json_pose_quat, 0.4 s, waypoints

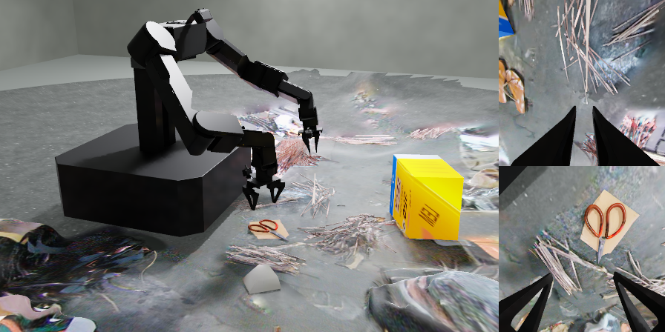R 381 -155 149, 0 -1 -100, 51 86 -1, 94. L 426 378 182, 19 -7 -98, -97 -18 -18, 25. Camera 901 -1732 893, -32 88 -34, 94 34 0
{"right": {"position": [0.381, -0.155, 0.149], "rotation": [0.000, -0.262, -0.965, 0.003], "gripper": 0.094}, "left": {"position": [0.426, 0.378, 0.182], "rotation": [0.036, -0.763, 0.638, -0.094], "gripper": 0.025}}

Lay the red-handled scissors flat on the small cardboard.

{"done": true}
